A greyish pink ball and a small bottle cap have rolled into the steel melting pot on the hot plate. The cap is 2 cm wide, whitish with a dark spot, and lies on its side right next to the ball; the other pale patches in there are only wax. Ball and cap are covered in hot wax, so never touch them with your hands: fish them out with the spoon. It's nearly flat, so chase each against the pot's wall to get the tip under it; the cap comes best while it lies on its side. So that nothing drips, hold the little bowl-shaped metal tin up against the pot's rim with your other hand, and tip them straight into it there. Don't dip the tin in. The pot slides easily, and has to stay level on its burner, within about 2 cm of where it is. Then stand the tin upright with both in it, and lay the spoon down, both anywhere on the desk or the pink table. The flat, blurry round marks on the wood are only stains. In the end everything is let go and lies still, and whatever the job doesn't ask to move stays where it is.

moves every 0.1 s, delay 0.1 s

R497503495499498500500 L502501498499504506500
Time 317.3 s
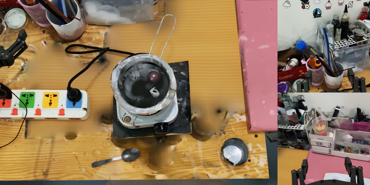C574 R577666327475529592597502526071e564690205 L419663330529526592596496471071e423691211

R495507491498496499500 L505502497499508512500
R492512484498494499500 L508505495495511514500
R490515480497492499500 L510508494491512513500
R490518478497492498500 L510507493491511513500
R489517477498492498500 L512508491491511514500
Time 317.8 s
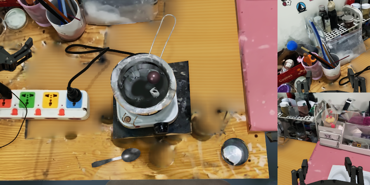C574 R572672320465533588593502537071e566689198 L423665327538542583587513453071e408685211

R488518476497492499500 L515510489491512514500
R489518477497492499500e508491473 L517510488491512513500
R489518477498492499500e508490472 L519511487491512513500
R489520476498493498500 L520511485491513513500e462465506
R488520475498493499500 L522513483491513513500e464462507
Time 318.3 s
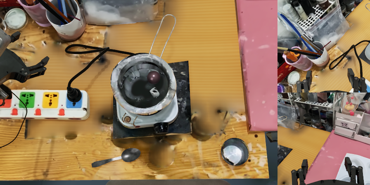C574 R565681308453536580586501550071e568685185 L433671320543563565570522432071e391672215

R487518475498493499500 L520516482491513513500
R488518476499494499500e506485472 L523517480491513511500
R488517477499494500500e508483472 L524518479491513511500
R492514484498496500500 L515511487495509507500e484473511
R493512485499496500500 L514510488495508506500e486472511
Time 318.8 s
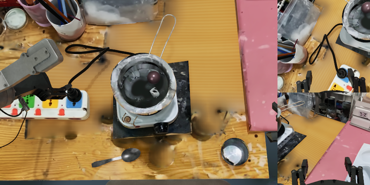C574 R559688297445538574581501559071e569679174 L443679311541579545549522416071e379658221

R490514481499495500500 L516517482493511509500
R492513485498496500500e508486483 L514512485494509507500
R492512485499496500500e511484483 L514512485495509506500
R490515480499495499500 L518517480493511507500
R492513484499497500500 L516514483494509506500e497483516
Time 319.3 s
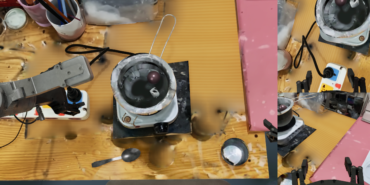C574 R554694289439538569575500566071e571674167 L451687302536589528531517406071e376649228

R491513484499496500500 L515513483495509505500e497483517
R490515481499495500500e508485486 L512517479493511508500
R492513484499497500500e511484487 L513515481494510506500
R491514483498496499500 L513514482494510504500
R489514481499495500500 L513519477492512506500e504492520
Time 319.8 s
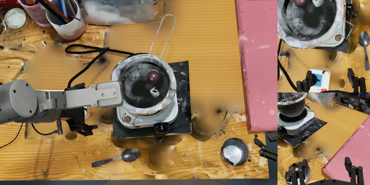C574 R550699282435539565571500571071e572668161 L457695292530595512513509401071e377645237

R492512484499496500500 L511515482494509505500e503489518
R492513484499496500500e507488492 L508514483495510505500
R489515481500495500500e509485491 L509519477492512507500
R491514483499496500500 L508515481494509505500
R493512487498497500500 L506512484495509505500e506490518
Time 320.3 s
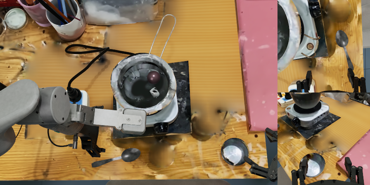C574 R545705273430539560565500576071e574663157 L462704281521598496494497400071e381642246

R494511488499497499500 L504512482495510506500e508487521
R494510488499497499500 L504511486496509506500
R496507492e509492498 L503507491497505504500
R497506495500499500500e511492499 L502505492499506505500
R497507494499498500500 L501505492501507506500e508485517
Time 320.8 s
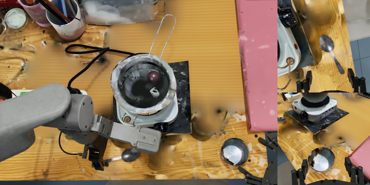C574 R542709270428540557562499579071e575661156 L463709274510599487481489402071e385639254

R498507495 L501505492501507506500
R498505496500499500500 L500504494501506505500
R498504496 L501503493500505504500
R499503497 L502502493501507503500e508485513
R500502498e506497500 L502502494503511503500e508481514
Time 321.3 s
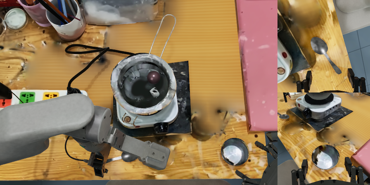C574 R541711268427540555560500580071e576660156 L464711270501599488471489405071e388635260

Re506497501 L500502496504512504500
R500502498 L500502496502508502500
L500501497500518499500
L500500499499529498500e504476507
L499500500499536498500e506471508
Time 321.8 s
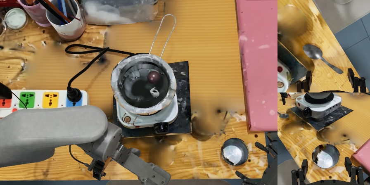C574 R541711268427540556561500580071e577659156 L465712268497600491442491419071e391628264

L498499504500540497500
L498500502499541497500
L498500501499541497500
L498500500499541497500e508479506
L498500501499540497500e510476507
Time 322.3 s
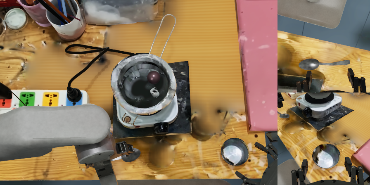C574 R541711268427540555560500580071e577659156 L465712268498600491401497484071e393619267

L498499503500541498500
L499500502500541497500
L499500500499541497500
L499500500498541497500e505494503
L500500500498541497500e503500503
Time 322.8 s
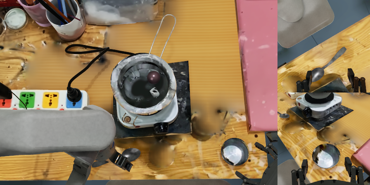C574 R541711268427540555560500580071e577659156 L465712269498600492420503560071e396614268

L499500501499540497500
L501500499499535497500
L501500498498529497500
L501500497498522498500
L500500498499516499500
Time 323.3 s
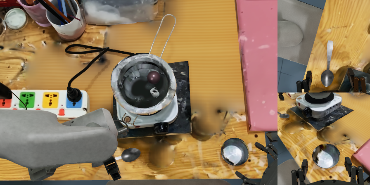C574 R541711268427540555560500580071e577659156 L465712270498600491469507595071e396617269

L499500500500509500500
L498500499
Le502495501
Le502495501
hold
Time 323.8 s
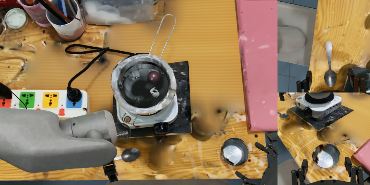C574 R541711268427540555560500580071e578659156 L464712270497600492476507597071e398613270

hold
hold
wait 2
R497502503499499499500 L498504499499500503485
R493505506 L496508498499500505485
R490507510 L496514500499500505475e520490512
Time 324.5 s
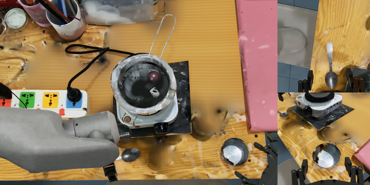C574 R540712269427541554560501580071e578660157 L464713269493599491476507597057e400612271

R489510509 L498516500499500503483e520489511
R493507507 L497511502500500502490
R494505506 L498509501500500501483
R495506505 L499510500500499500484e512491505
R495505505 L500510499499499500491e515488506
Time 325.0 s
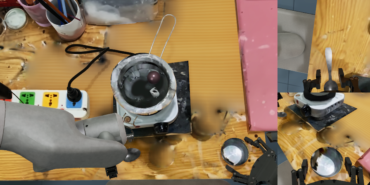C574 R536717271427541554560500580071e578663160 L464720268492599489476508597027e406610275

R495505505 L497506503
R496504504 L499506502
R497503503 L500505501
R498502503 L499505500e507496503
R499501502500500500491 L499504500500500500484e508495503
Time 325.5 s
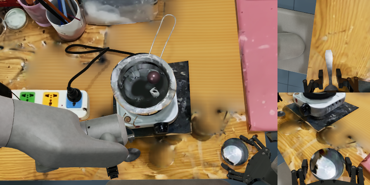C574 R534719273427541554560500580071e578665161 L463722269491599489476508597025e410608276

R500500502500500500491 L499504501501500501484
R500500501501500500481 L500504499500499501481
R499500501501500500486 L500503500500500500488
R499500501500500500489 L499502500500500500492
R500500501500500500489 L499502500500499500492
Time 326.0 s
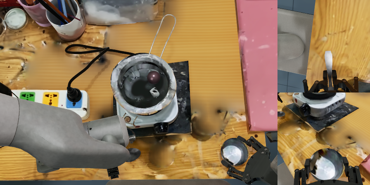C574 R534719273427541554560500580061e577665161 L463723269490599490477507597009e412607277

R500500500500500500489 L499502500500499500492
L499502500
L499502500
L499502500
L499502500
L499502500
L499502500
L499502500
L499502500
L499502500
L499502500
L499502500
L499502500
R500496500 L499498500499495498492
R499492501 L499494499499490497492
R496487501 L498489498498485495492
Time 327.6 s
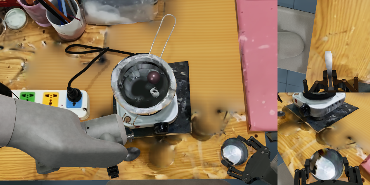C574 R534717273427541554560500580061e577665161 L463722269493599489470509595009e408606275

R493484501501501501490 L497487499499482494492
R491484502 L495486499499480494492
R490485503 L495485498498481494492e465503475
R488486503501501501490 L495484499497481493492e464506472
R486488503501502501490 L497484499497481493492
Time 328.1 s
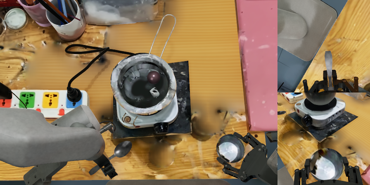C574 R530710275427540556561500579061e576665160 L461715267509598484441518579009e394605264

R485489503 L497483501498481493492
R485489503500501501490 L496483501498481493492e472507468
R485489504501501502490 L497483502497481494492e474511468
R484489504501501502490 L499482503496482493492
R484489504501502501490 L500482504496482493492
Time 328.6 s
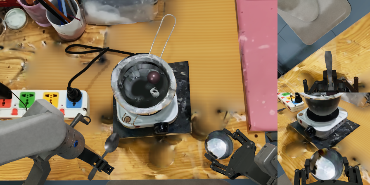C574 R523706276428539558563501578061e573665159 L460706267526595484421530553009e381608250

R483489505 L500482506496481494492
R483490504501501501490 L501483508496481494492e486510474
R484490505502501502490 L502482509496482493492e487512475
R484491505 L504482510496481493492
R483491505501502501490 L504482513496481494492
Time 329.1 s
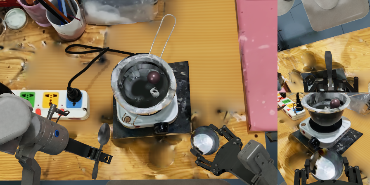C574 R515702279429537560565500576061e570667159 L461696270542590488412544521009e374611238

R483490505 L506483514495482493492
R483491505501501502490 L506484515495482493492
R484492506 L507484516495482493492
R483492505501501501490 L508484517494482493492e497506493
R483491506502502501490 L509484518494482493492e498506497
